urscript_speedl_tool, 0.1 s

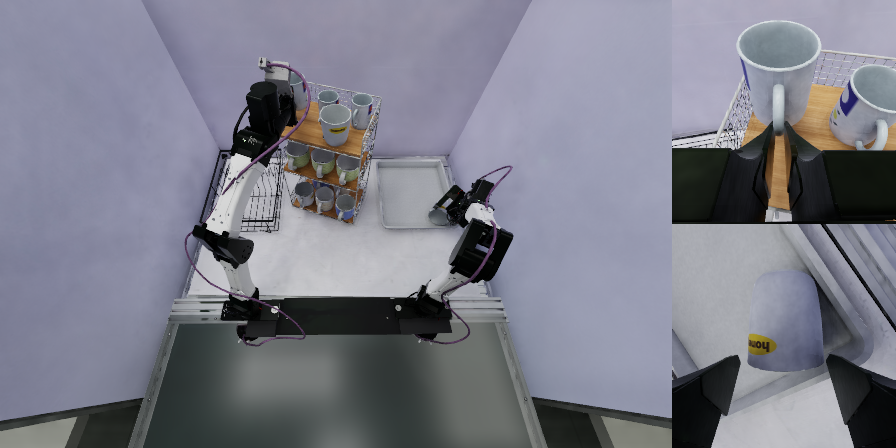R 447 865 556, 7 77 64, 75 38 -54, 91. L -134 461 674, 18 8 98, 98 0 -18, 8. Camera 956, -1 87 50, 100 1 0

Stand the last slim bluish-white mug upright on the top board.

speedl(in_tool([0.000, 0.003, 0.042, 0.00, 0.00, 0.00]), a=5) # right
rq_move(0) # right
speedl(in_tool([-0.041, -0.003, 0.067, 0.00, 0.00, 0.00]), a=5) # left
rq_move(255) # left
